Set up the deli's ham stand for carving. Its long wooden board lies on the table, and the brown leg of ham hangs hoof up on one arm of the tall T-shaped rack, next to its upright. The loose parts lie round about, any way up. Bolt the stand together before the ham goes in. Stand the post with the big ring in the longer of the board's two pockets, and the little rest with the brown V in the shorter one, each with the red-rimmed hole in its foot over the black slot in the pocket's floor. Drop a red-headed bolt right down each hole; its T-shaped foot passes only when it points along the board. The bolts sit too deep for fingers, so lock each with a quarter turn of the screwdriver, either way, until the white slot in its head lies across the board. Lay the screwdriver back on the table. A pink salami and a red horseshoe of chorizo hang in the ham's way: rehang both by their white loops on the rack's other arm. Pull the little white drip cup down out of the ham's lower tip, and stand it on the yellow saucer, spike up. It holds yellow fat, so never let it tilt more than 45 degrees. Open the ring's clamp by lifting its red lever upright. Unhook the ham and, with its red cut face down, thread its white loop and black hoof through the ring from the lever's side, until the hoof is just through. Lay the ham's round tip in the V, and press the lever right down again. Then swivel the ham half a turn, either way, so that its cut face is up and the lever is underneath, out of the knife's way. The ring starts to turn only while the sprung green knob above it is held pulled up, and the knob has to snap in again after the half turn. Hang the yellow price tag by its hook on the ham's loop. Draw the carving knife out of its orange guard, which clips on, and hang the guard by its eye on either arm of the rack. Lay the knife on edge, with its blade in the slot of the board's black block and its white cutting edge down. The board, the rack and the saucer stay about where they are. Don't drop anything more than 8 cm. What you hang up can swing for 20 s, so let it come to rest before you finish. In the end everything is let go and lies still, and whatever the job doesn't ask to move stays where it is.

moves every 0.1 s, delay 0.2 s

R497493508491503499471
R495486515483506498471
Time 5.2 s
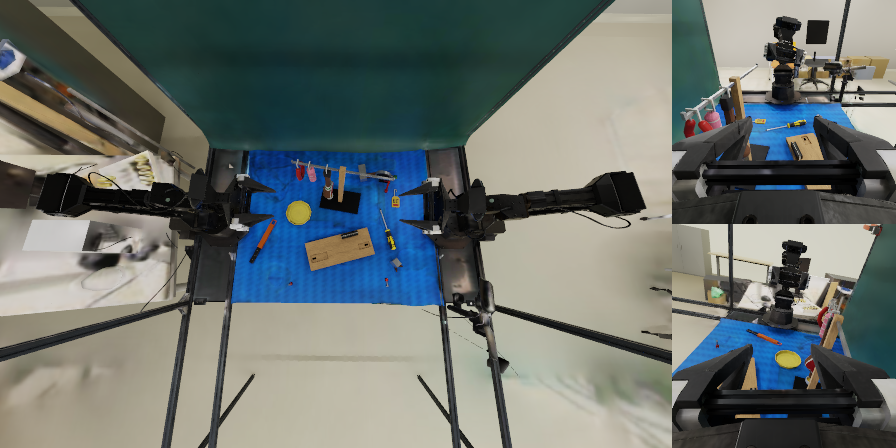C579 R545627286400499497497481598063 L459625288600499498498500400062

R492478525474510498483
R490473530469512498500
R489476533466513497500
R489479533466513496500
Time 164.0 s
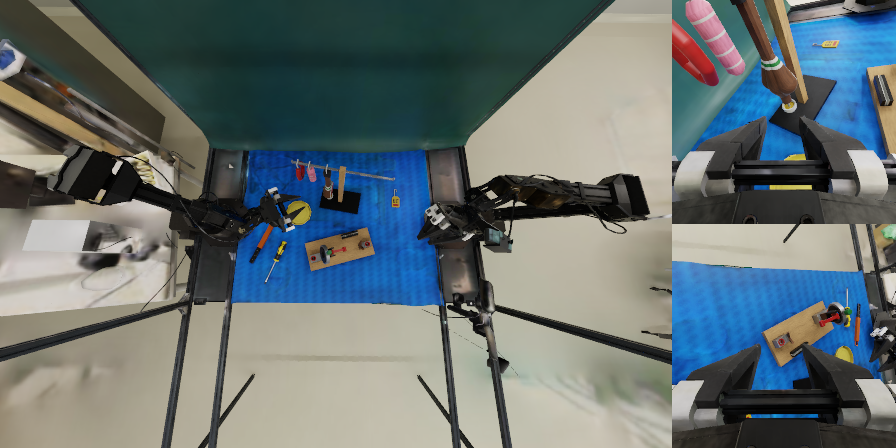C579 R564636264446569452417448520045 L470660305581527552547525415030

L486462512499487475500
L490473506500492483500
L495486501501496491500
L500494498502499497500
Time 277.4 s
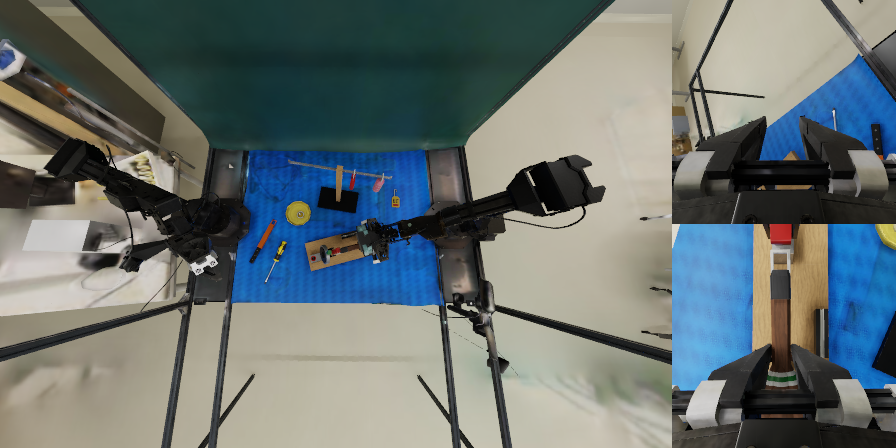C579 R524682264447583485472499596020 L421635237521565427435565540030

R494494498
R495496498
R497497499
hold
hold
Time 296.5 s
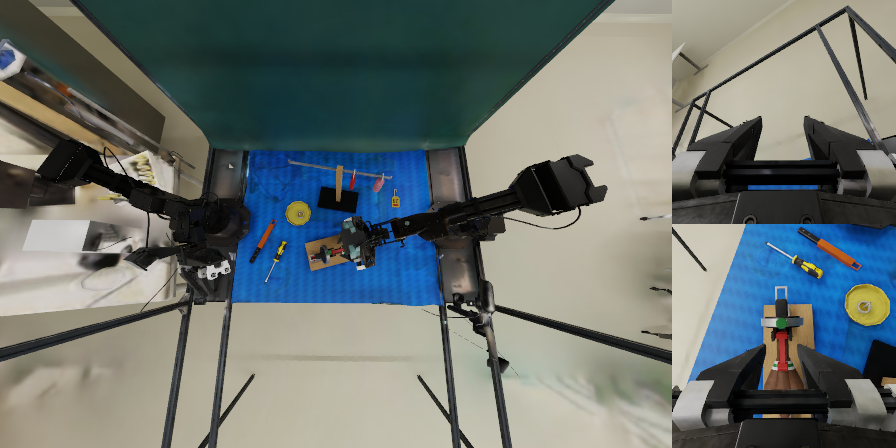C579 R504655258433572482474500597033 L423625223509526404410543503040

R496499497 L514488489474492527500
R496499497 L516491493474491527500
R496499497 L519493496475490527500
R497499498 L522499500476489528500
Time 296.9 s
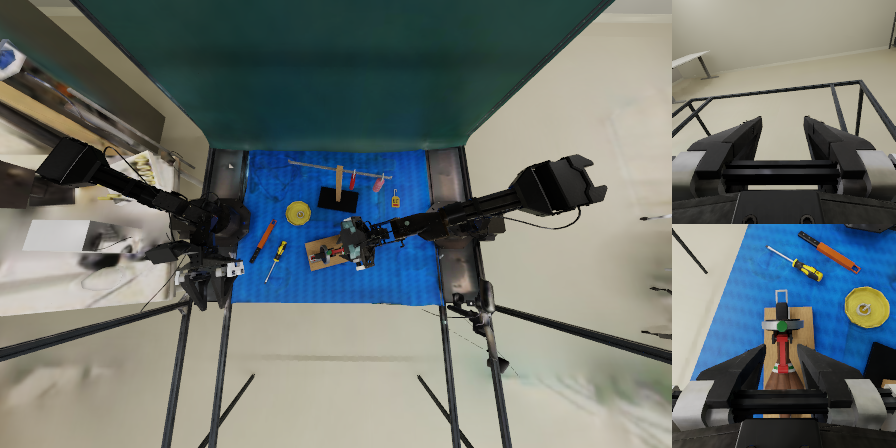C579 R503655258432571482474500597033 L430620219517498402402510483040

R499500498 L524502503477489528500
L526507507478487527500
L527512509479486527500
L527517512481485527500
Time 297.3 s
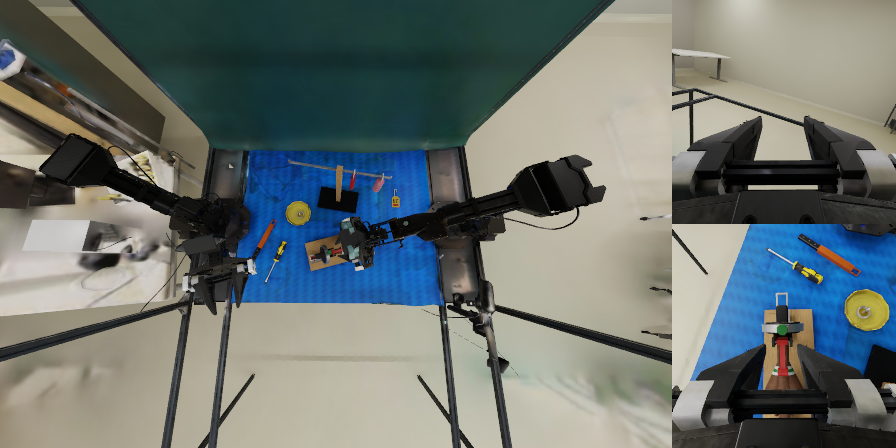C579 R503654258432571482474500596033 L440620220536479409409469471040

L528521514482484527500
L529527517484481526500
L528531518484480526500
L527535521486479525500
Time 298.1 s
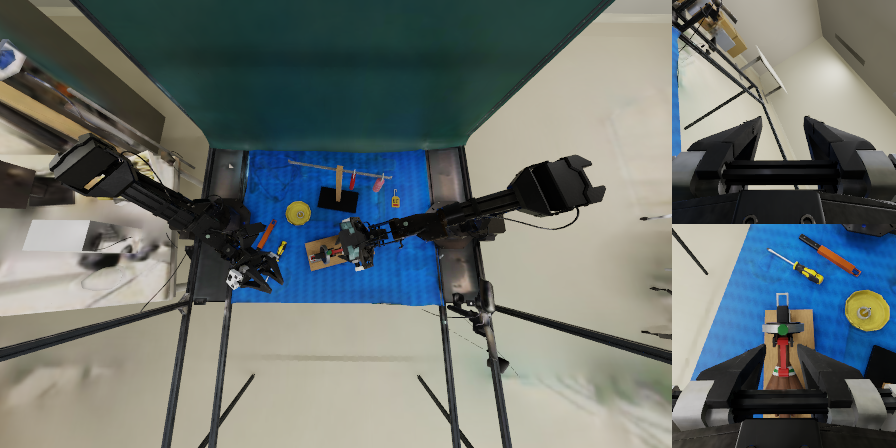C579 R503654258432571481473500596033 L464640233586490451470411466040

L518533527489473518500
L515529525489471516500
L512528523488471515500
L509525518487471514500
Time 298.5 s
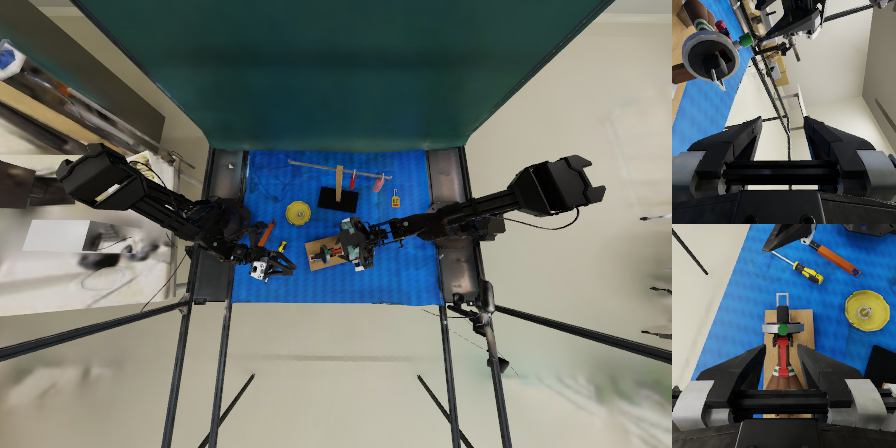C579 R503654258432571481473500596033 L471655244598510484506403476040

L508524516487470514500
L505518510489475511500
L503513505490480508500
L501504502495489503500
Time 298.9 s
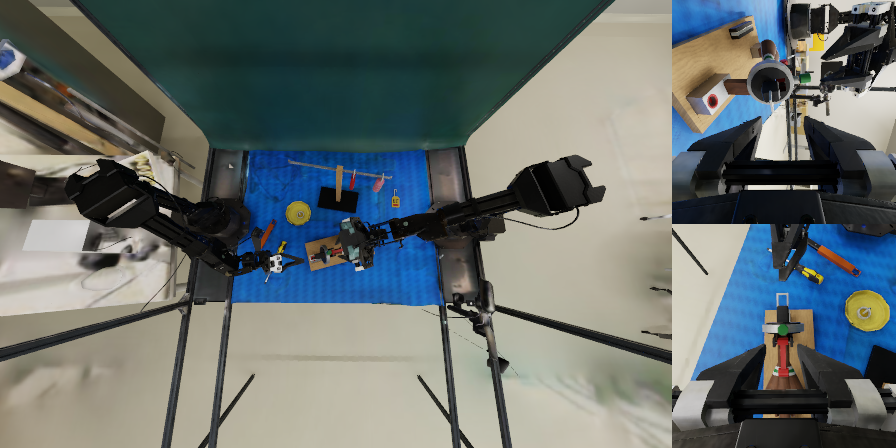C579 R503654258432571481473500596033 L474666250594529517530405499040

L500497499499496500500
L500494498
L500492497501502498500
L500492497501503498500
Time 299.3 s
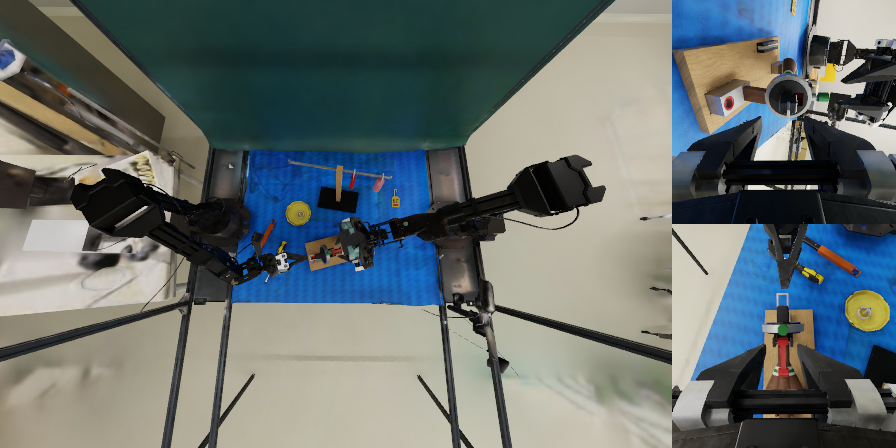C579 R503654258432571481473500596033 L475669252590535526534406509040

L500492497501503498500
L500492497501502498500
L500495499
L499497499
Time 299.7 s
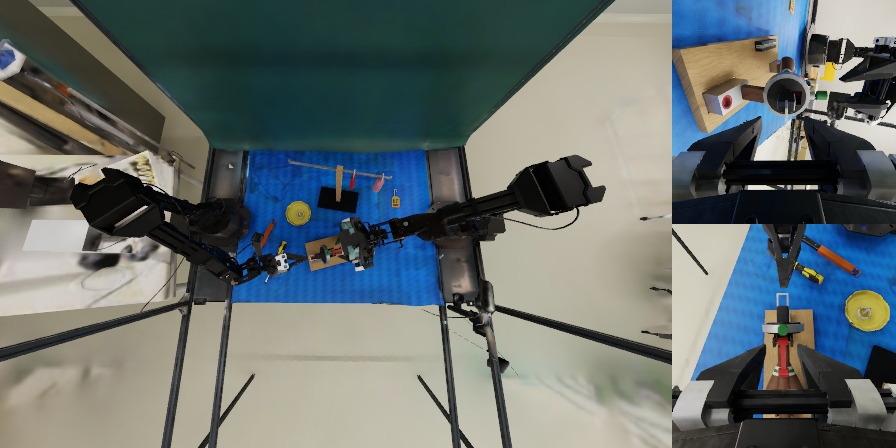C579 R503654258432571481473500596033 L475668251591534525533406507040

hold
hold
hold
hold
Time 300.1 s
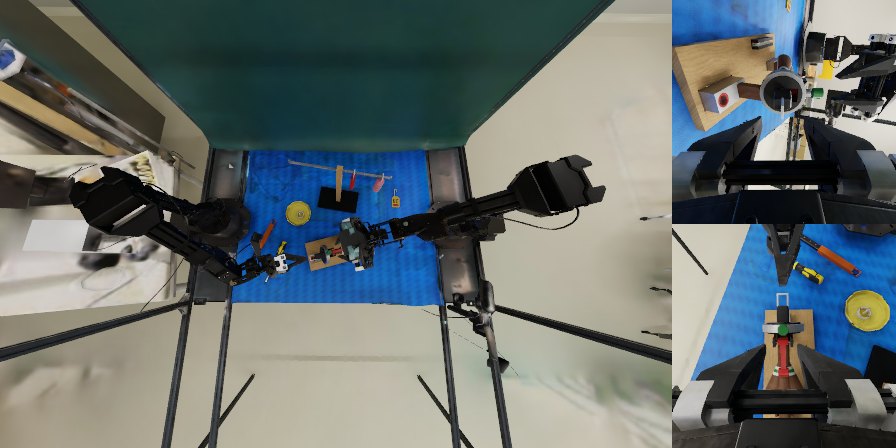C579 R503654258432571481473500596033 L475667251591533525532406507040

hold
L508503502
L516506503
R493506499 L522509505500498500500
R488510498 L524509507
R486510498 L520507505
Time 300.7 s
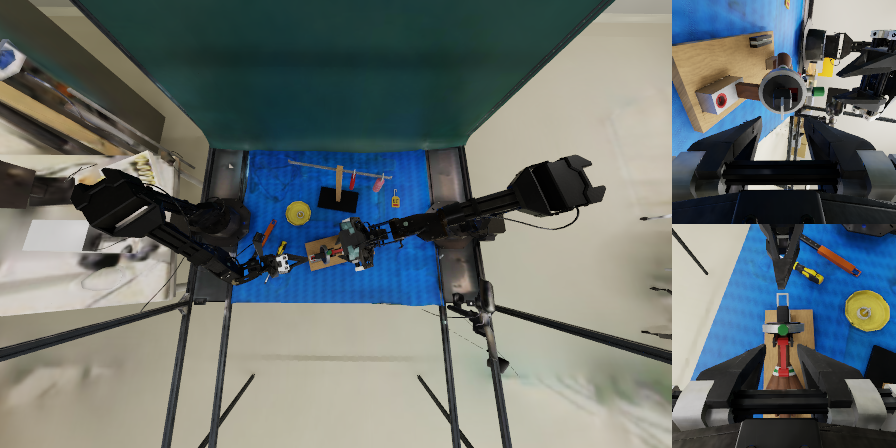C579 R502655257432571481473500596033 L478668251591533524532406506040

R487507498500501501494 L516506504
R488506499500501501494 L513505503
R490505498 L511504504
R491504498 L510504504
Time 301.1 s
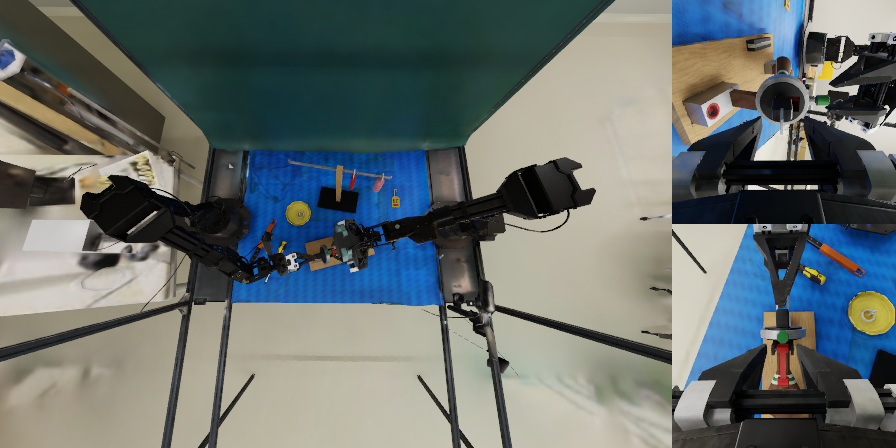C579 R499659257433572482473499596028 L483670252591533525532406506040

R492504499 L510503504
R492503498 L509503503
R492502499 L509503504
R493502498 L508503503
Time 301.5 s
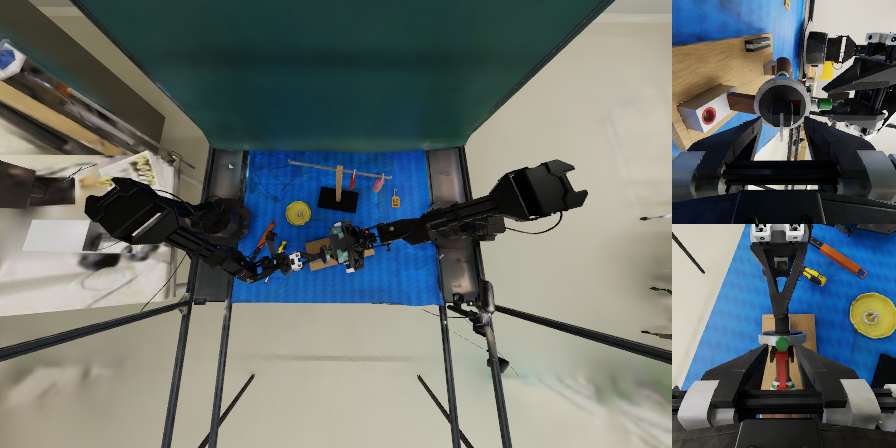C579 R496662256433572482473499596028 L485671253591533525532406506040

R495500499 L507502503
R497498500 L505502502
R497497500 L504501502
R497497500 L504501503
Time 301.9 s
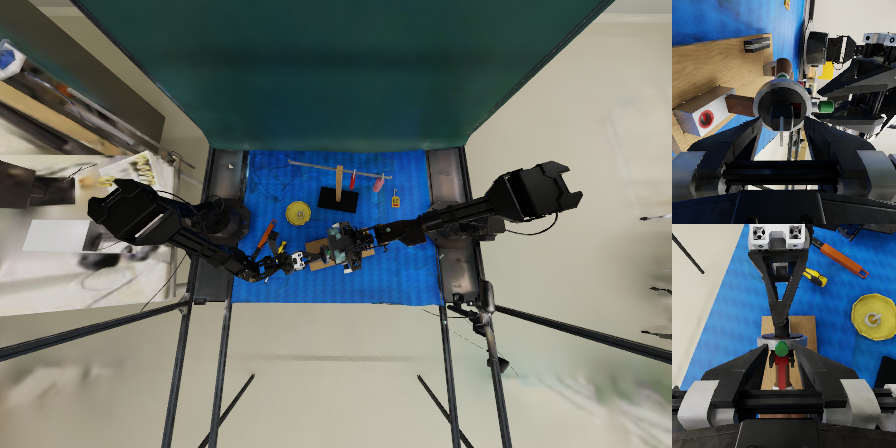C579 R495663256433572482473499596028 L486671253591533525532406506040

R498497500 L504501503
R498498500 L504501503
R499498500 L503501501
L501500500
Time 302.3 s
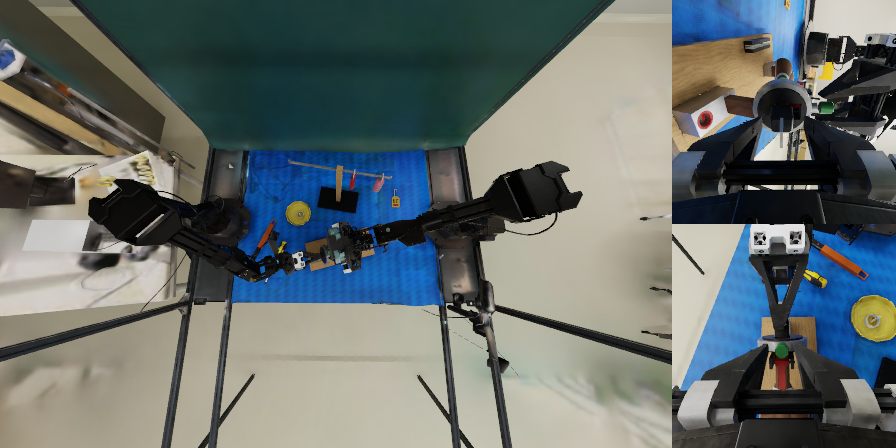C579 R495662256432571482473499596028 L487671253591533526532406507040

R500500501500500500472 L501500500500500499469
R500500501500500500472 L500500501500500500469
R500500501500500500486 L500500501500500500481
R500500501500500500487 L500500501500500500487
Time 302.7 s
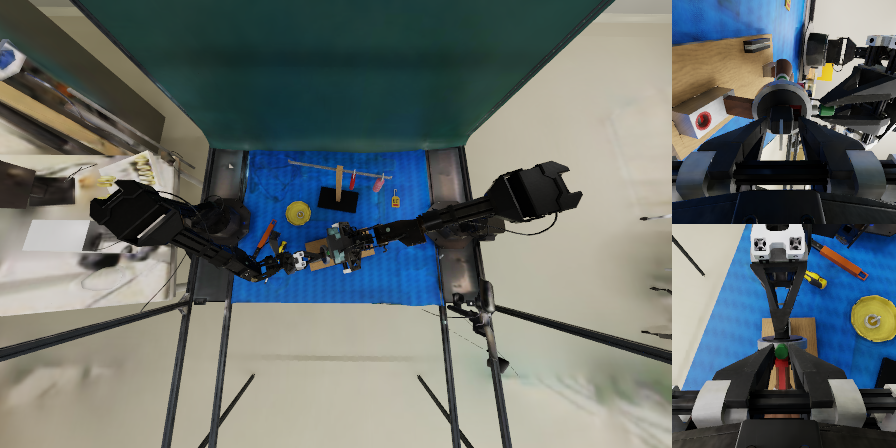C579 R495662256432571482474499596013 L487672253591533526532405507024

R500500501500500500487 L500500500501500500487
R500500500500500500487 L500500501500500500487
hold
hold
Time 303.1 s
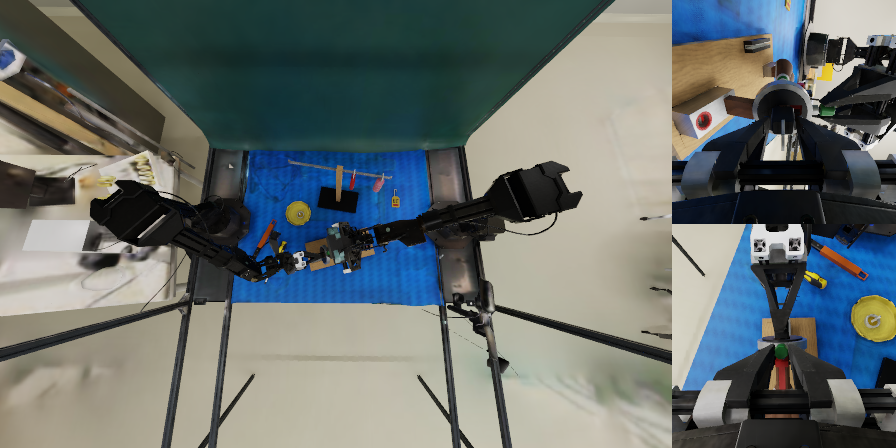C579 R495662256432571482474500596013 L487672253591533525532405507024

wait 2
R500498500
R501496500
R502493501
R503491501
R503492501
R502493501
R501493500
R501493500
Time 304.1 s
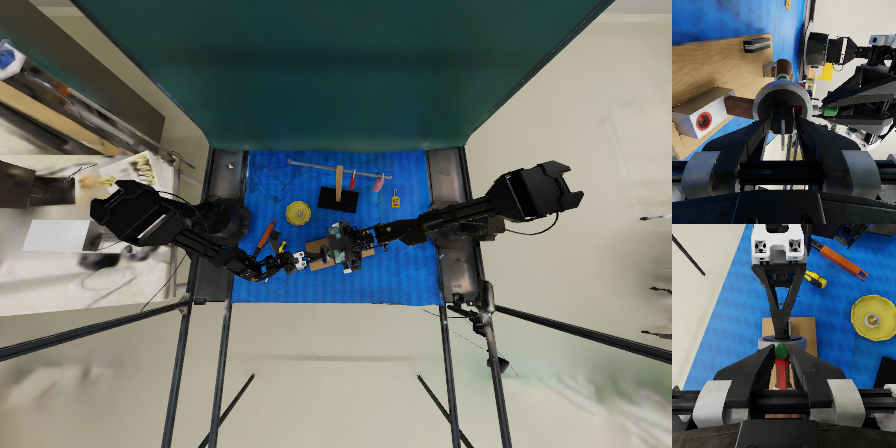C579 R495661256432571482474500596013 L488672253591533525532405507024

R501493500
R501494500
R501495500
R500496500
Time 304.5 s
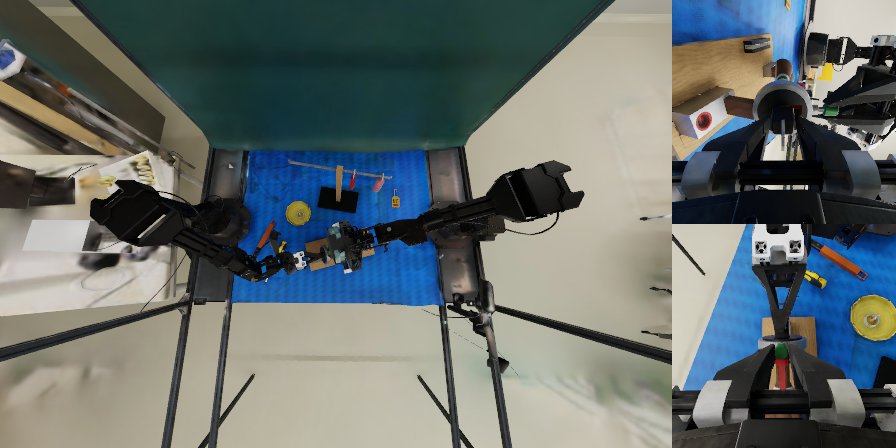C579 R495661256432572482474499596013 L488672253591533525532405507024

R500497500
R500498500
hold
hold
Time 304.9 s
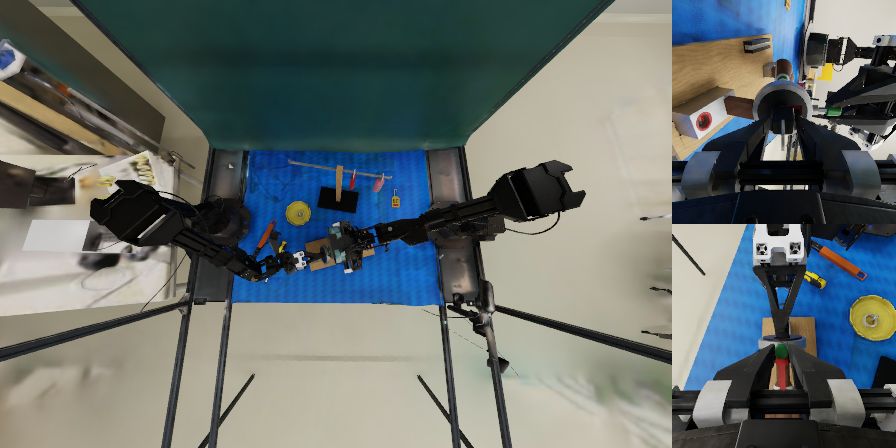C579 R496660256432571482474499596013 L488672253591533525532405507024

hold
L500500500510503503490
L500500499520507505490
L499500500529511508490
L500499499534513509490
L500500499536514510490
L500499499537514510490
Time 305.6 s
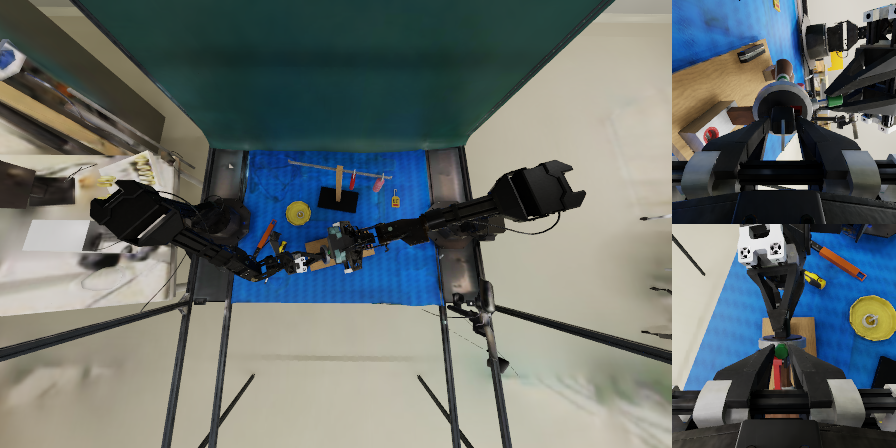C579 R496660256432571482474499596013 L487672254591532525539412472024

L500499499536514510490
L500500499536514510490
L500500499536514510490
L500500499536513510490
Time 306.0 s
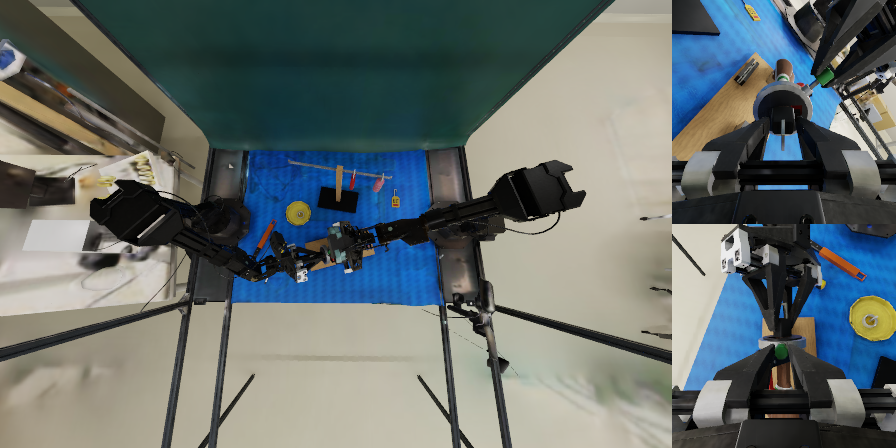C579 R495660256432571482474499596013 L487672254591533524540442429024

L500499499536514509490
L500500499536514509490
R500500500501500500518 L500500499536514510490
R500500500500500500518 L500499499536513510490
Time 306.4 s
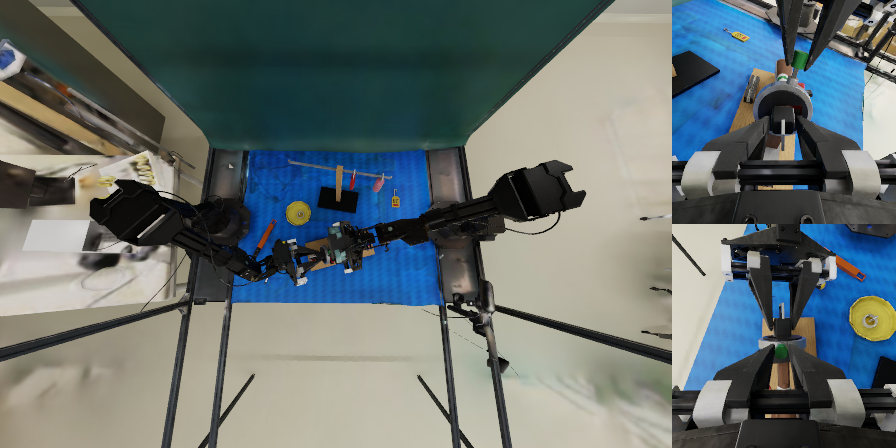C579 R495660256432571482474499596013 L487672254591533523529487405024

R500501499500500500514 L500500499536513510490
R500505500 L500499499535513509490
R506500501 L501499498535513510490
R512494502 L501499498535513510490
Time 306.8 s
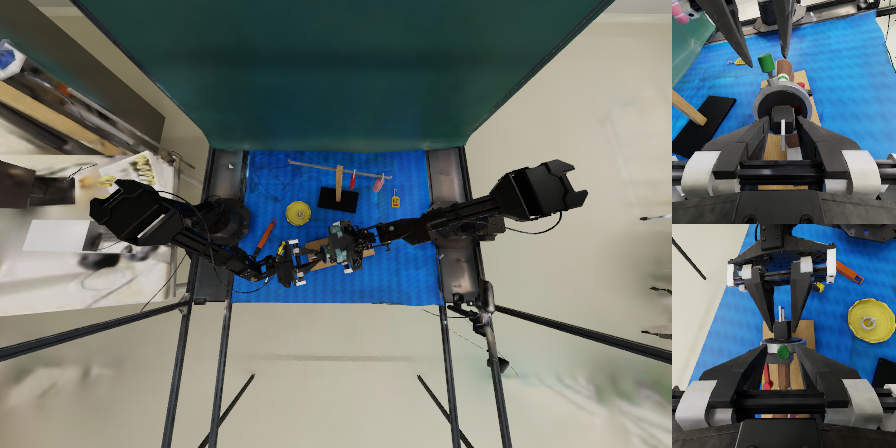C579 R495658256431570482474500597030 L487672254591534524510536407024

R519486504 L501499498535514510490
R524484505 L501499498534513509490
R522488504 L501499498534513509490
R518494504 L501499498535513509490
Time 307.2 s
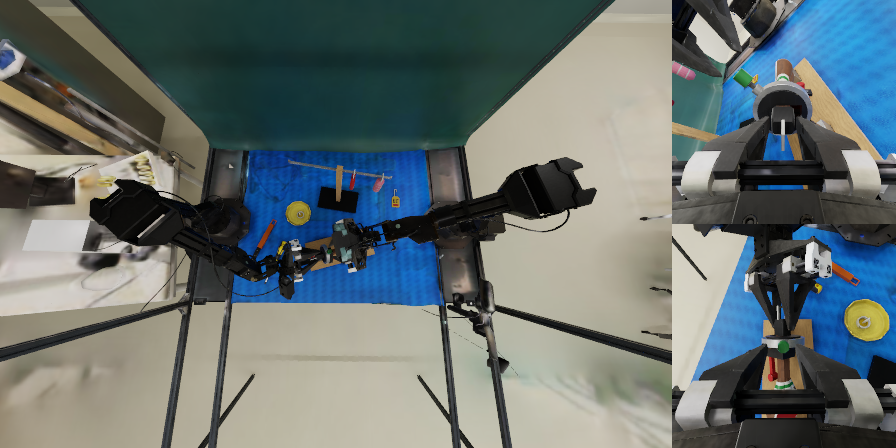C579 R499652257430569482474499597030 L487672255591535524488575435024

R512502502501500497500 L501499498529511508490
R507506501501500497500 L501499497523509506490
R505509501500500497500 L501499497516506504490
R504509500500500497500 L501499497511505503490
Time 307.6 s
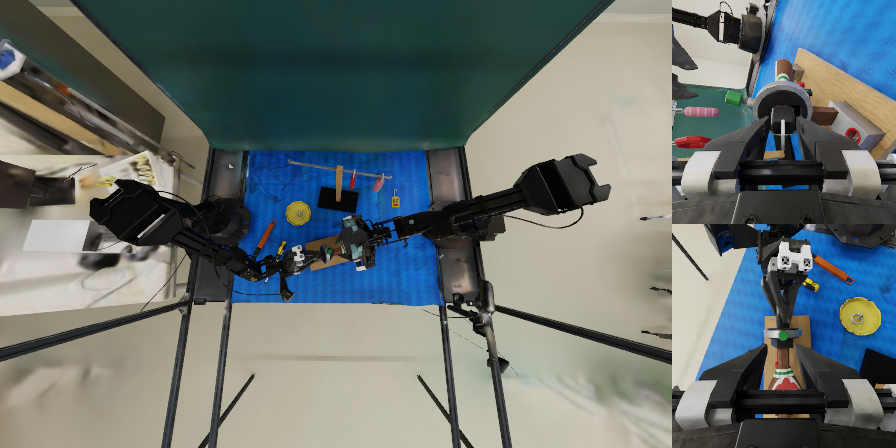C579 R503649258430569482474499597030 L487672255590536524471592473024

R504508500 L501499497510504503490
R503508500 L501499497510504503490
R502507501 L501499497509504503490
R502506500 L501499497508504502490
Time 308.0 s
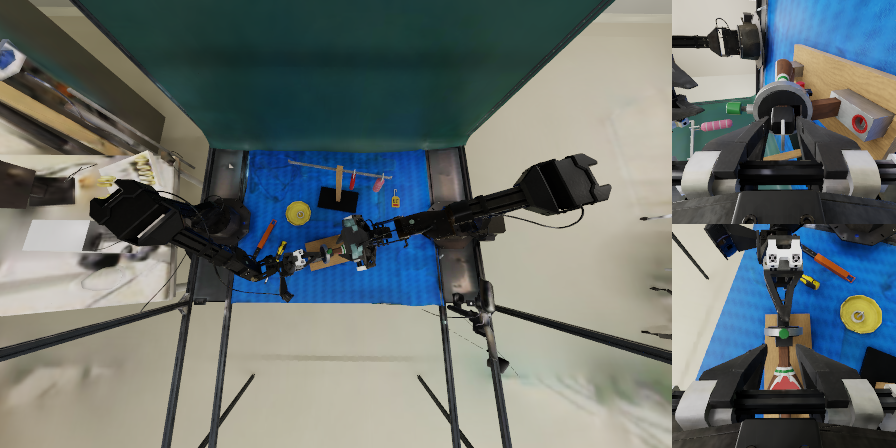C579 R503649258431570482474499597030 L487672255590536525465593490024

R501505500 L501499497504502501490
R500503499 L501499497
R500502500 L501499496
R500502500 L501499497
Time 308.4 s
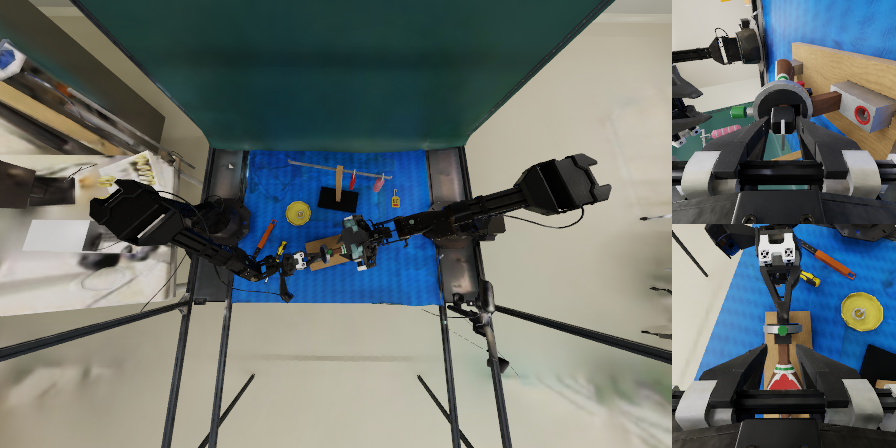C579 R504650258432571482474499597030 L487672255590536525463593499024

L501499497
L501499497
L501499497
L501500497
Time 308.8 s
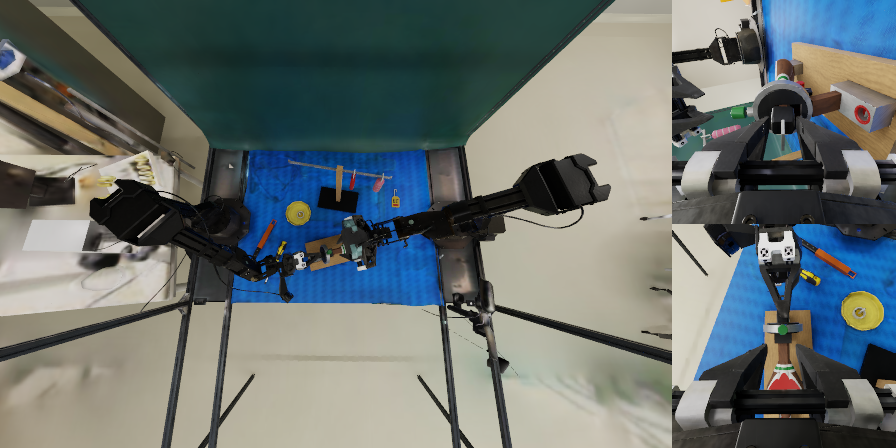C579 R504651258432571482474499597030 L487672255590536525463593499024

L501499497
L501500498
L500500497
L501500498
hold
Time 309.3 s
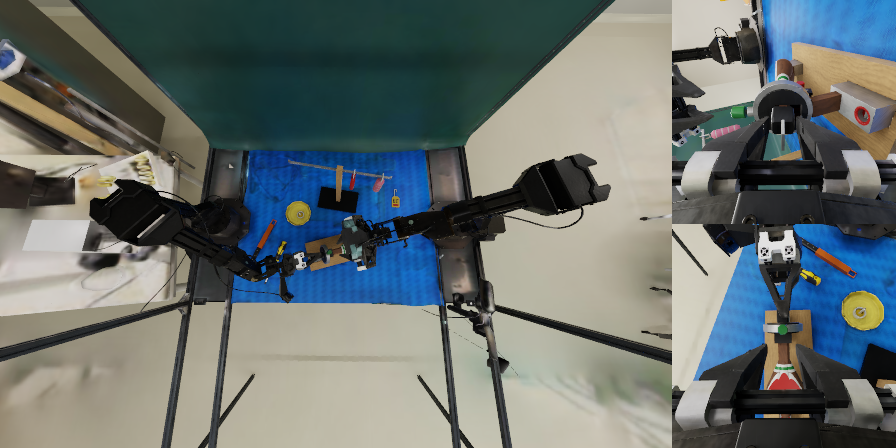C579 R504651258432571482474499597030 L487671255590536525463593498024

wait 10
L500499500500500500518
L499500500501500500518
L499500500500500500513
hold
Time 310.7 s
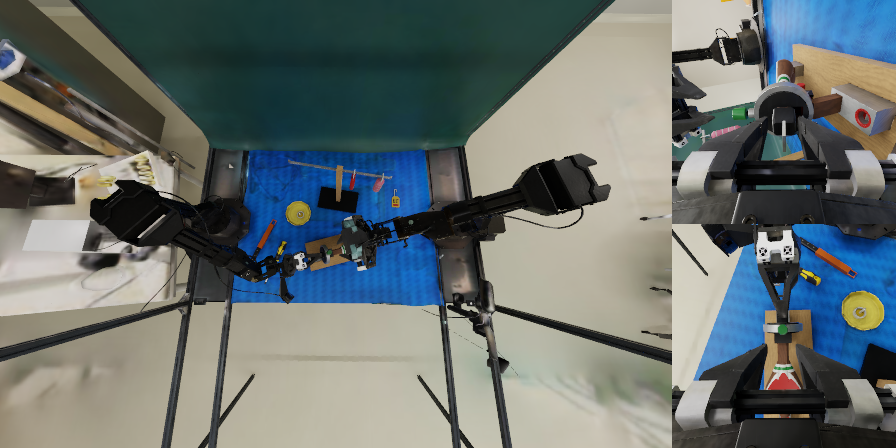C579 R504651258432571482474499597030 L488671254590535525464593498039

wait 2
L499502501
L491498499
L484495497
L474490494
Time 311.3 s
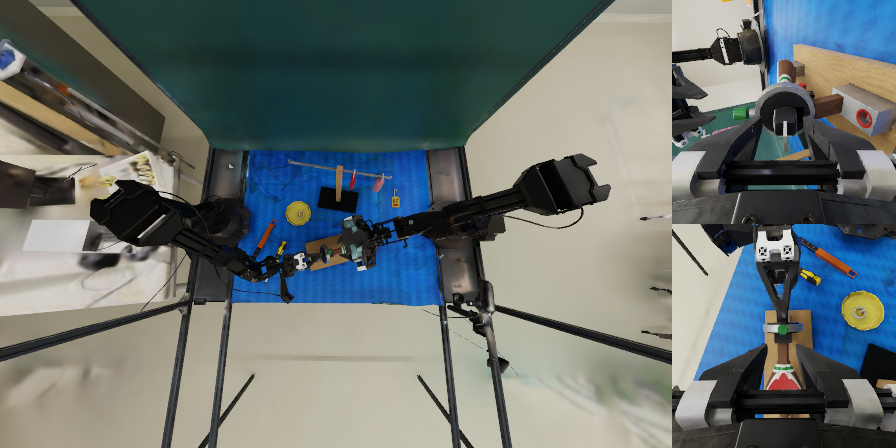C579 R504651258432571482474499597030 L487671254590536525464593498040

L467488493
L471490495
L478493497
L488497502
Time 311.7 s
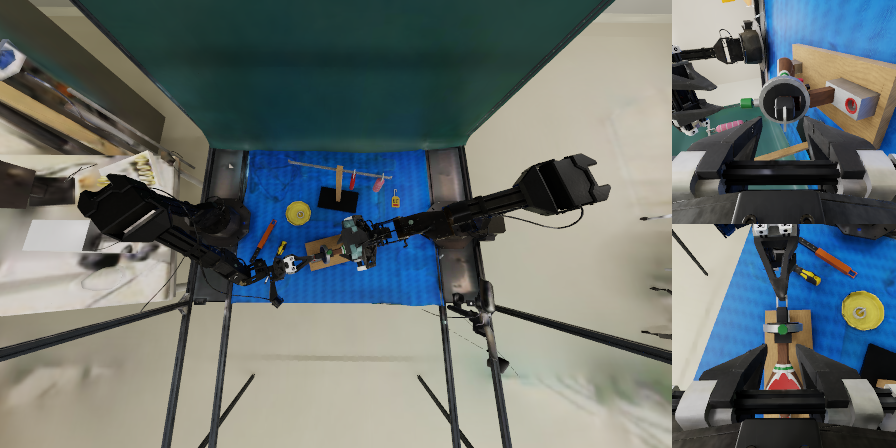C579 R504651258432571482474499597030 L478667250590536524464593498040

L494499503
L498501504
L499501503
L499501503
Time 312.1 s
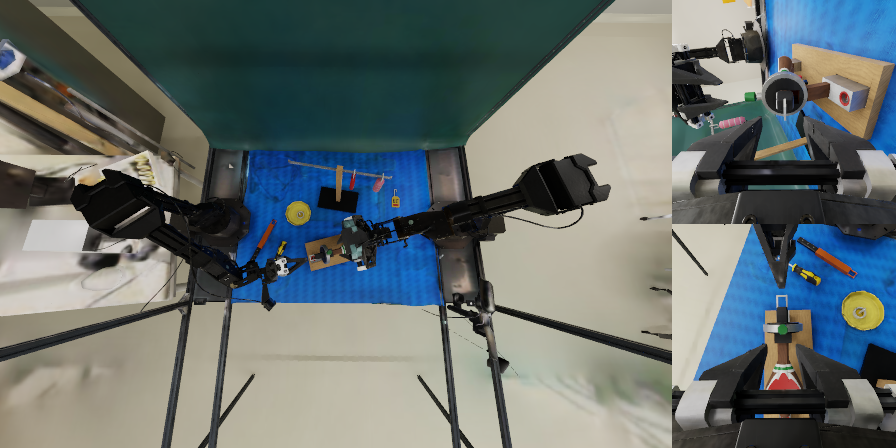C579 R504651258432571482474499597030 L475666250590536524464593497040

L498501503
L499500503
hold
hold
hold
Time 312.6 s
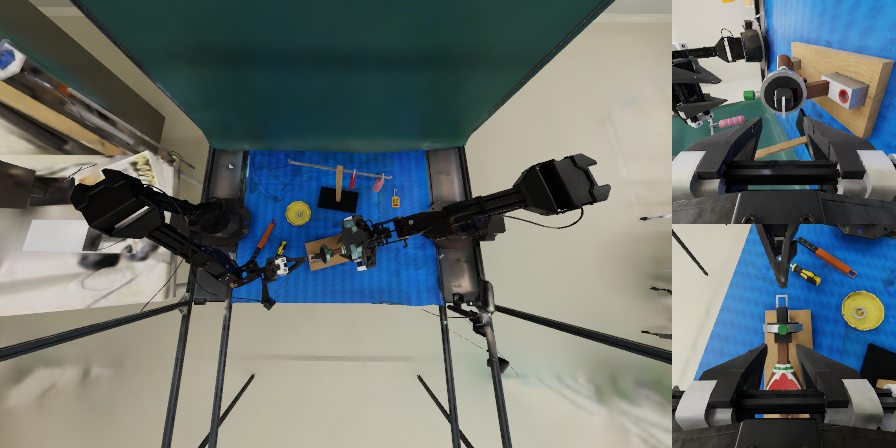C579 R504651258432571482474499597030 L475667251590536524463593498040

R507497509498505498522
R515495517495510496522
R530485531490519495512
R542478542487525495500
R550476546485529495500
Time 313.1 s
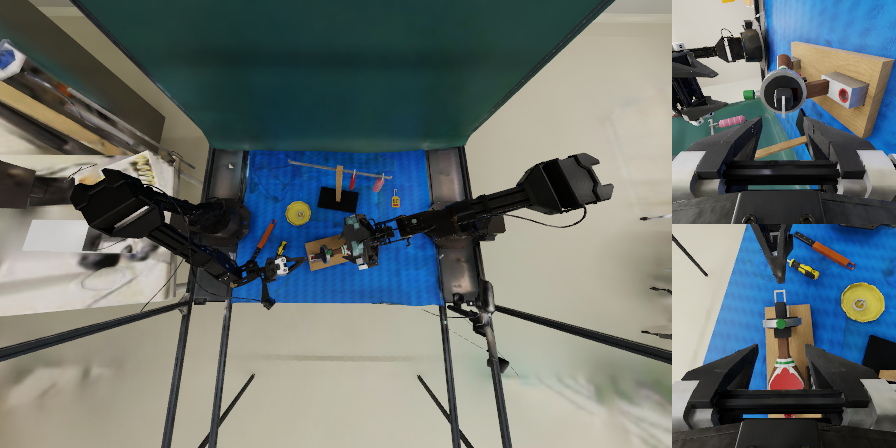C579 R508649261433573484484506599051 L475667251590536524463593498040

R555481545485531494500
R554492542486532492500
R552501539486532490500
R549513537487532489500
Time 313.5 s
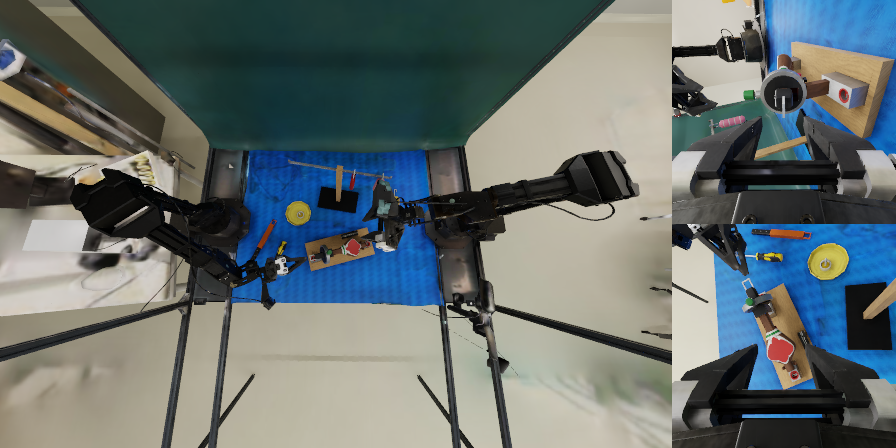C579 R526640276434575495522526594051 L475667251590536524464593498040

R546521535488533487500
R541529533490533486500
R538534531491532485500
R536540529493532483500
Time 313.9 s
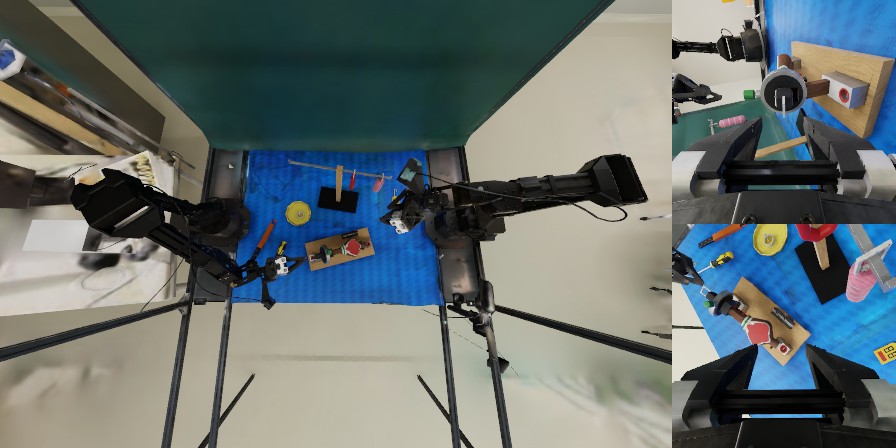C579 R541644287445583506561535571051 L475667251590536525464593498040

R535543529494533482500
R534549528496533481500
R534554528497532480500
R534561527499530479500
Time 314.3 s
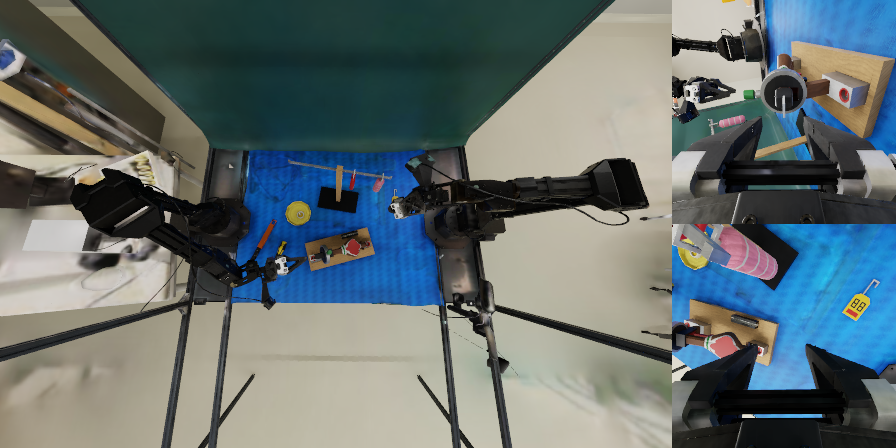C579 R552656296465592516589527537051 L475667251590536525463593498040

R534565526499528479500
R531565521500521483500
R527562518500515487500
R520547512500508492500
